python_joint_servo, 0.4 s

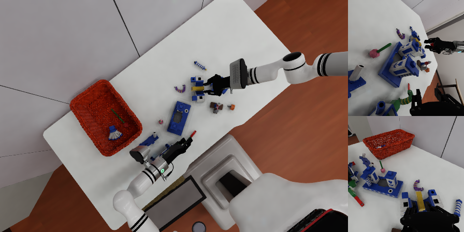R joints 61 73 -10 67 46 23 228, 447 -152 81, 41 55 -72, 80 -60 0, 26. L joints -22 -110 -103 -57 -81 90 207, 322 64 95, 5 -86 -50, -30 -49 82, 38. Camera 381 80 825, 8 -6 -100, -61 -79 0
right.servo_j([1.068, 1.283, -0.183, 1.178, 0.807, 0.394, 3.973])
right.gripper.move(0.026)
left.servo_j([-0.383, -1.917, -1.803, -0.987, -1.413, 1.566, 3.615])
left.gripper.move(0.038)

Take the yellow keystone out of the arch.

right.servo_j([1.037, 1.311, -0.224, 1.066, 0.769, 0.515, 3.989])
right.gripper.move(0.025)
left.gripper.move(0.039)
